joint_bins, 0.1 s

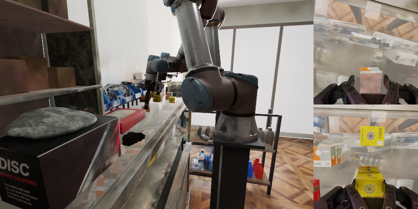R joints 61 -81 127 -145 -85 -29, 495 -407 70, 18 0 -98, -2 100 0, 60. L joints 36 -64 110 -139 -81 -67, 481 -54 25, 17 4 -98, -24 97 0, 74. Camera 105 1018 264, 27 -94 -19, -96 -27 0

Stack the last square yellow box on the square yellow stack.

128 128 128 128 128 128 239 128 128 128 128 127 128 96
